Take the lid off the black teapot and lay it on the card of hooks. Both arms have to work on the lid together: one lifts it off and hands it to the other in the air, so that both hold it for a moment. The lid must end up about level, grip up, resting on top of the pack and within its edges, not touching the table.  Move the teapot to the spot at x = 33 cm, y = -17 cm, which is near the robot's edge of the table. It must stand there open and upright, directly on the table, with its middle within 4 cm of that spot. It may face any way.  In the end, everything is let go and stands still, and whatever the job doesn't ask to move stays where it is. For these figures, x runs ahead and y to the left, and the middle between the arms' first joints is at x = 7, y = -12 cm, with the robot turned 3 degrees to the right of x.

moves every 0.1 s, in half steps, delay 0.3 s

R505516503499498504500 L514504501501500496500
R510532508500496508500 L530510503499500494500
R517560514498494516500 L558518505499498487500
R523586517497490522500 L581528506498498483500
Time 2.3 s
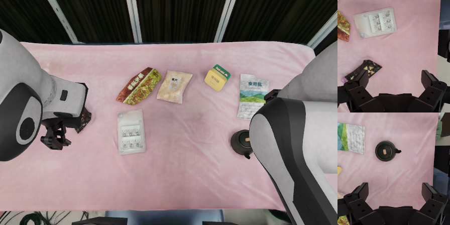C568 R563640294500600502495502400085e558556175 L437643297498600500494500400085e433556180

R521590517495490523500 L581534506498496483500
R520596521494490525500 L587542507498496483500
R517598522494490525500 L591546506496494483500
R517600526494488527500 L597548506496494481500
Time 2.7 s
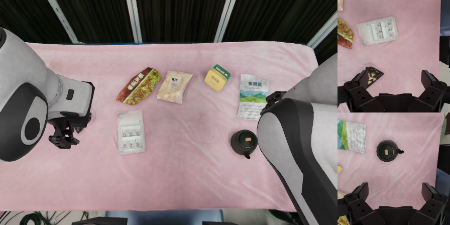C568 R566647295493600502498502400085e560555178 L445643298504600501493501400085e432556181

R510578521496490520500 L573540504495494487500
R512578521496490520500 L573540504495496487500
R511580523497490522500 L579540505495494485500
R515588526496490526500 L591542506496494481500
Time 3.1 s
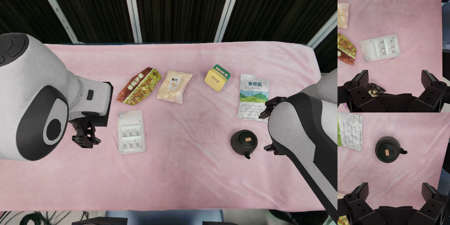C568 R570660298482598500502500400085e563551189 L458648300513599501493502400085e430554184

R516572522496492520500 L573538504497494485500
R519578525496490518500 L573540502495494487500
R517582526496490520500 L579540504495494485500
R514592528497488524500 L591544504496494483500
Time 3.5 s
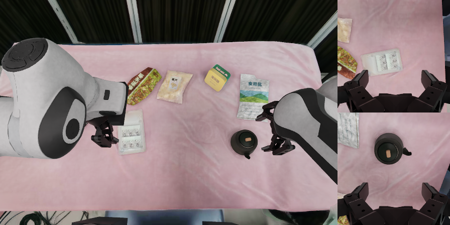C568 R573671299470595498507500400085e566549202 L470651301522598501494502400085e430552190

R515578524496490518500 L571538502495496487500
R514580522495490513500 L571542502495496487500
R506578520497492514500 L577540505495496485500
R500582518496490516500 L588542508496496483500
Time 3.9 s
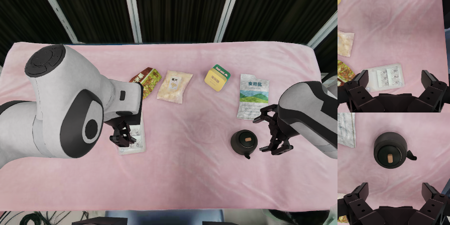C568 R574680301461592496511501401085e567549215 L480655302529596501495502400085e429551195

R501566513497492512500 L570536506497498487500
R502556509496494509500 L574538508497500487500
R498544508498494510500 L579536512498500483500
R492538508500494510500 L593538515498500481500
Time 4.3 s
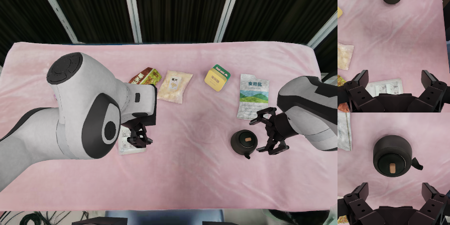C568 R574691303455589494514500401085e566551230 L492659302537593501499501400085e430549202

R492528506498496510500 L573534514497502487500
R495520505498496508500 L577536515497502487500
R495512505499498506500 L582536517497500485500
R495508505 L593540517500500482500
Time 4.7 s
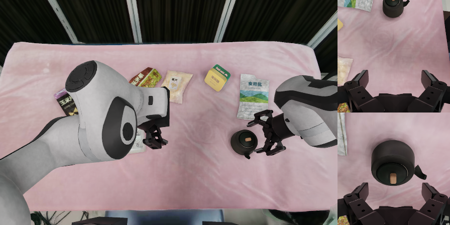C568 R574695303453588493515500401085e566552236 L502662302544590501499501400085e433548208

R495506505 L573536514499500487500
R495506503 L577540513499500487500
R497508503 L582538517499500485500
R500508502 L594540519500500482500
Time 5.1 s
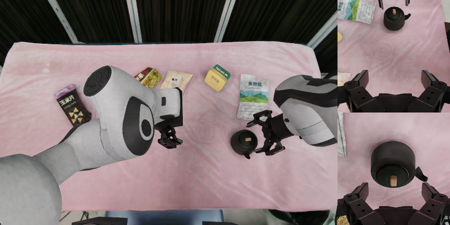C568 R574696303452587492516500401085e566553238 L514666303552585501500501400085e437548217

R502506500 L574536517499500487500
L576540517499500487500
L578540518499498485500
L582538517500498484500
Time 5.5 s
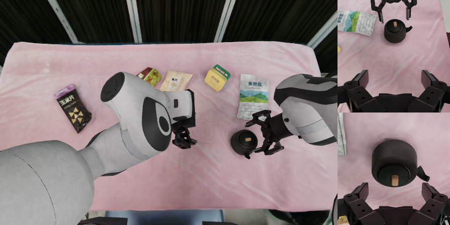C568 R574697304451587492516500401085e566553240 L524669304558581500500501400085e442549224

L573538514501500488500
L564536515500500490500
L554530516500500492500
R496498499 L546526514500498492500
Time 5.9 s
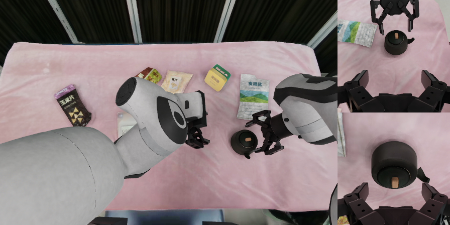C568 R574697304451586492516500401085e566554240 L534672305565576500501500400085e448551231

R496498499 L540524513501498494500
L535522510
L531522507501500496500
L525518506
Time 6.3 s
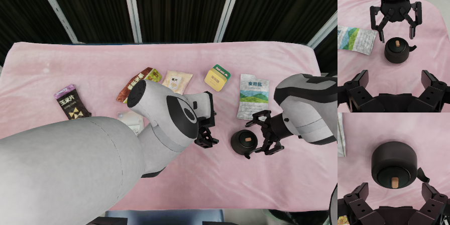C568 R574697304450586492516500401085e566554240 L541674307568573500501499400085e452552236

L523518507501498496500
L525518508
L525520506501498494500
L521520505
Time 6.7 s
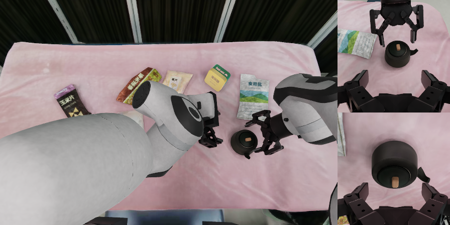C568 R574697304450586491517500401085e566554241 L544675307569573500501499400085e454553237

L518518504
L511516505
L511514505
L509514504
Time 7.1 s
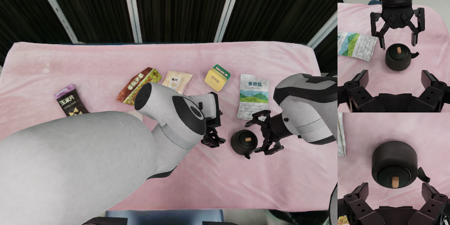C568 R574697304450586492516500401085e566554241 L546676307570571501501499400085e455554238

L509514504
L507514504
L505510503
L503504505
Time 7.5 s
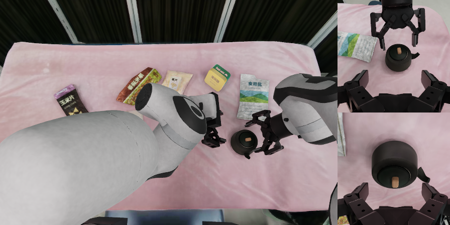C568 R574697304450586492516500401085e566554240 L546676307571571501502500400085e456554239

L499500504
L498496502
L498496502
L496496499
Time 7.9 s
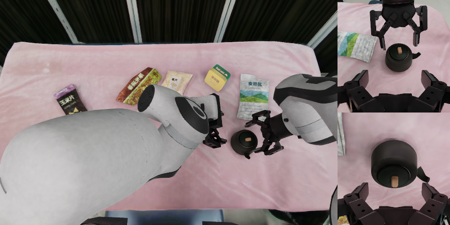C568 R573697303450586492516500401085e566554240 L547678308571571501502500400085e457555240

L496496499
L498496500
L498496498
L498498498
L498498498
L498498498
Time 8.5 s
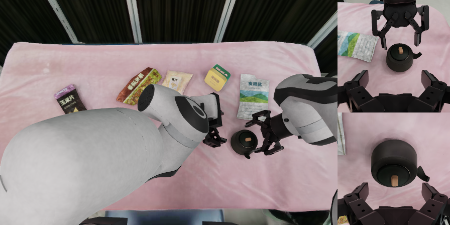C568 R573697303450586492516500401085e566553240 L547678308571571501502500400085e457555241

L498498498
L498498498
L498498498
L498498498
L498498498
L498498498
R500500500500500500460 L498498498
R500500500500500500460 L498498498
R500500500500500500460 L498498498
R500500500500500500460 L498498498
R500500500500500500460 L498498498
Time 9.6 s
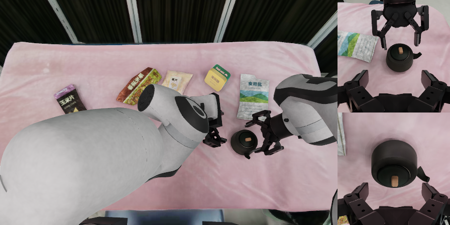C568 R573697303450586492516500401070e566553240 L547678308571571501502500400085e457555241

R500500500500500500460 L498498498
R500500500500500500466
R500500500500500500482 L498500498
R500500500500500500490 L499500496
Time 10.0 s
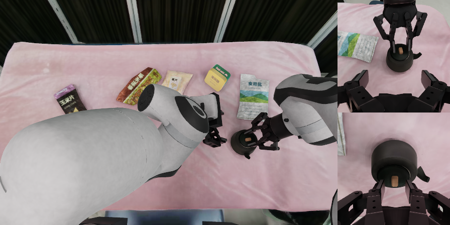C568 R573697304450586492516500401014e566553240 L547678308571571501502500400085e457555240

R500500500500500500490 L497500495
R500500500500500500490 L498500498
hold
hold
hold
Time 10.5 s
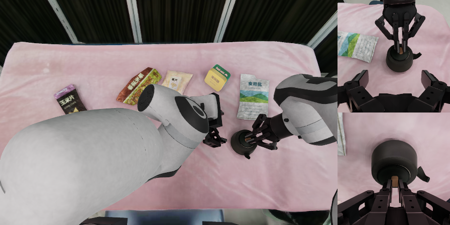C568 R573697304450586492516500401010e566553239 L547678308571571501502500400085e456555240

hold
R501490496
R499480494
R500460492
R500444492500504500490
R489412493498508500490
R474388496498512502491
R449394501498514502491
R427410504498514502491
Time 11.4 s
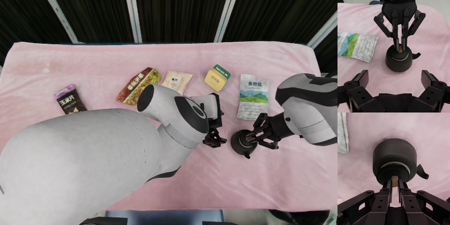C568 R573691304451587494514501401009e566551232 L547677308571571501502500400085e456555240

R413430503496512499491
R410452500494510499491
R420466502495508497491
R436476504497508495491
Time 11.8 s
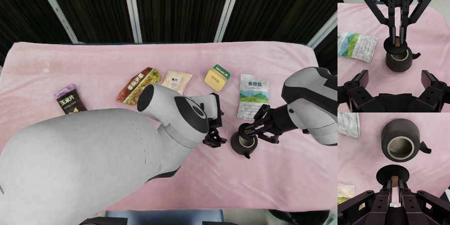C568 R563678307448586499506502400009e566549221 L547677308571571501502500400085e456555240

R460484503498508498491
R467486503498506498491
R469488501498506500491
R469486503
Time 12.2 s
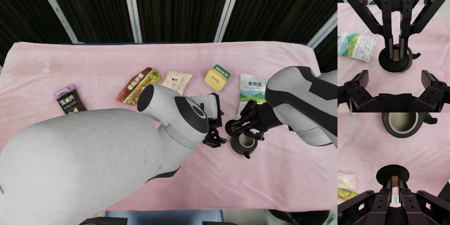C568 R554674307450586499504501400009e566548215 L547677308571571501502500400085e456555240

R469488503
R471488502
R473488502
R473488500
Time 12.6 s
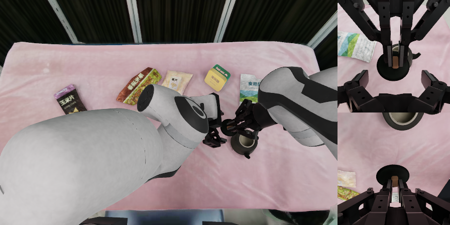C568 R550674308450586498503500400009e565548214 L547677308571571501502500400085e456555240

R473488500
R475488501
R482490500
R487492501
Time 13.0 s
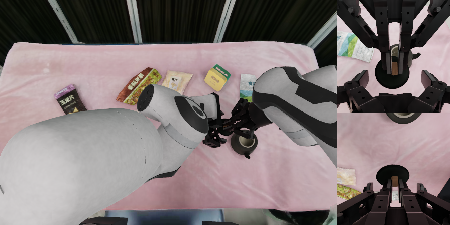C568 R547673308450586498503500400009e565548214 L547677308571571501502500400085e456555240

R492492500
R492492500
R492492500
R492492500
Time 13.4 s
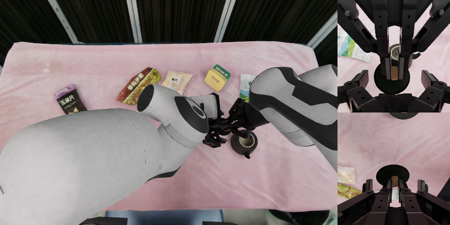C568 R546673308450586498503500400009e565548213 L547677308571571501502500400085e456555240

R494492501
R496494499
hold
hold
hold
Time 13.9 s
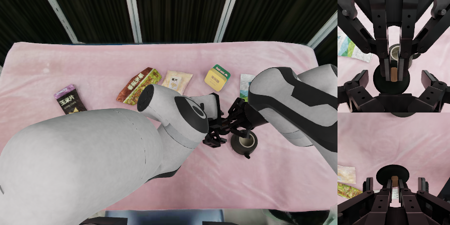C568 R545672308450586499502500400009e565548212 L547677308571571501502500400085e456555240

hold
hold
L499496504
L498492508
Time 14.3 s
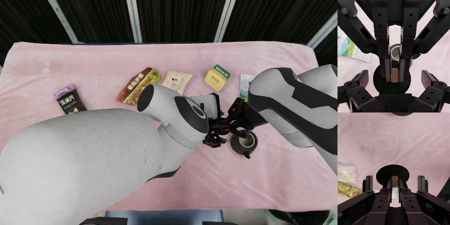C568 R545672308450586499501500400009e565548212 L547677308571571501502500400085e456555240

L498492508
L498494508
L499494506500502502460
L501496504500502502460
L501496504500502502460
L501496504500502500460
L504498501500502500460
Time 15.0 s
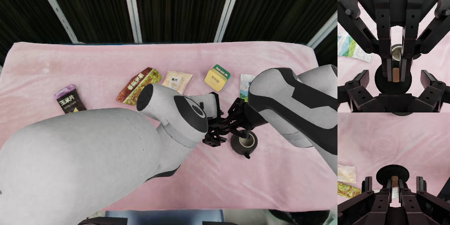C568 R545672308450586499501500400009e565548212 L547677308571571501502500400067e456555240

L504498501500502500460
L504498501500502500460
L504498501
L504498501
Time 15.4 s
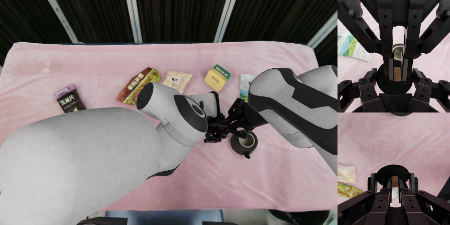C568 R545672308450586499501500400009e565548212 L546677309570571501502500400057e456555240

hold
hold
hold
hold
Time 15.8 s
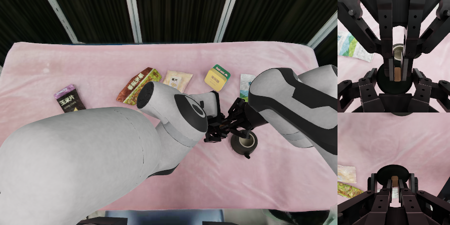C568 R545671308450586499501500400009e565548212 L547677309570571501501500400057e456555240

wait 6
R500504500500498500514
R500504500500498500513
R500504500500498500513
R500504500500498500506
L493504505
L493504505
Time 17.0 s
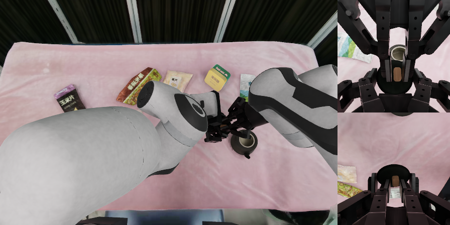C568 R545671308450586500501500400023e565548212 L548676308571570499500499400057e456555240

L493504505
L493504505
L493504505
L495504503
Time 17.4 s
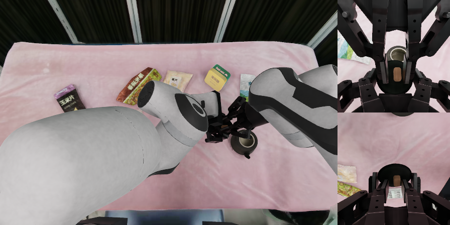C568 R545671308450586500501500400023e565548212 L548676308571570499500499400057e456555240

L495504503
R513494499 L477508501
R527484500 L459510501
R537484498499496496522 L436514500
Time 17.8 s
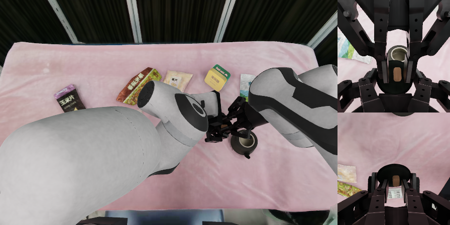C568 R545671308450586499502500400023e565548212 L547676309571571500501500400057e456555240

R546484494500490492522 L416516498
R547494492499482487522 L403512494
R543504489499476485510 L395506493
R542510487500474484500 L395500491501504496490
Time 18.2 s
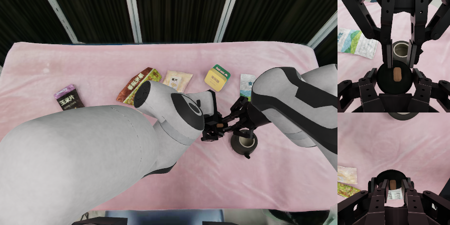C568 R549671308451587499503501400035e565548212 L541679311569572502503499400057e455555241

R542518487498472483500 L396498489501504496490
R543522489498472483500 L396498487501506496490
R543526491498472481500 L398500487501506494490
R536518496497480485500 L423498485501506494490
